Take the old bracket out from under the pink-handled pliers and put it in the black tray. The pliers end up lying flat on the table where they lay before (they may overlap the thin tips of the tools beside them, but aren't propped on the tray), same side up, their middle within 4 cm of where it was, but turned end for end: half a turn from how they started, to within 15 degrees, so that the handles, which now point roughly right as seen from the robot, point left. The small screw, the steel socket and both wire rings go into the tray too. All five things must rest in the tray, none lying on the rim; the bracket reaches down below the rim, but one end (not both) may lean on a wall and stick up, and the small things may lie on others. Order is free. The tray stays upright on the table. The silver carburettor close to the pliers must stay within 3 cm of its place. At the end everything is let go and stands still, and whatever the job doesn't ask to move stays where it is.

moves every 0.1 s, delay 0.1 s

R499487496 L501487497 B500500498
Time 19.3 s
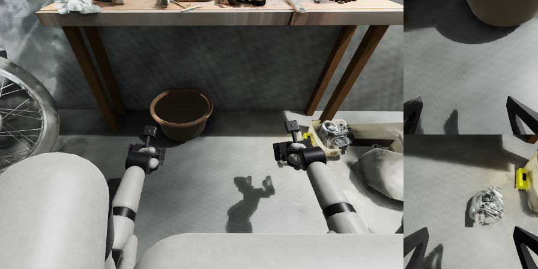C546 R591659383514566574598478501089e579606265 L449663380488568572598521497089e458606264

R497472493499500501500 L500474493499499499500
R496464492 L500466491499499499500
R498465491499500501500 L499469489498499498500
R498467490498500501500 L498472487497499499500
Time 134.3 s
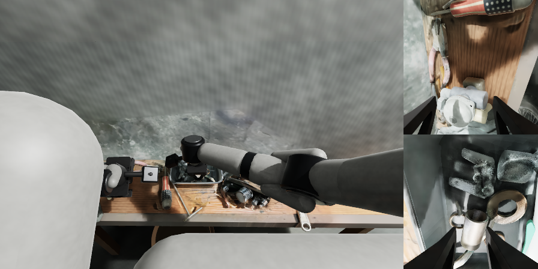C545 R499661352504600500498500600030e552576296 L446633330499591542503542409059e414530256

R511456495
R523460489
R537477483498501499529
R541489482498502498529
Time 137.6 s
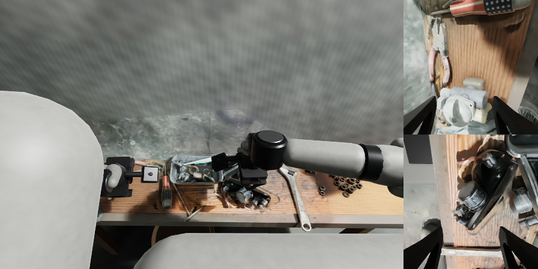C545 R537634329503600499499501600059e601559286 L446633330499591542503542409059e414530256

hold
hold
hold
hold
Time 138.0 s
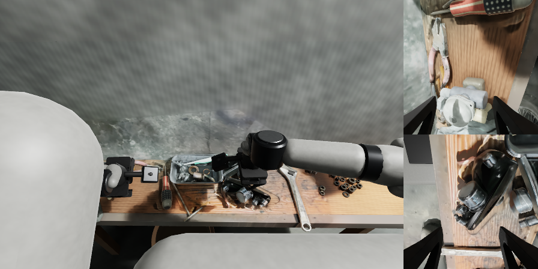C545 R537634329503600499499501600059e601559286 L446633330499591542503542409059e414530256

hold
hold
hold
hold
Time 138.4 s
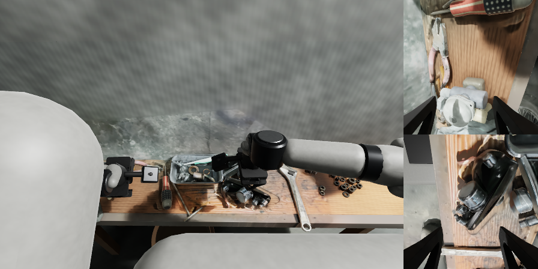C545 R538634329504600499499501600059e601559286 L446633330499591542503542409059e414530256

done
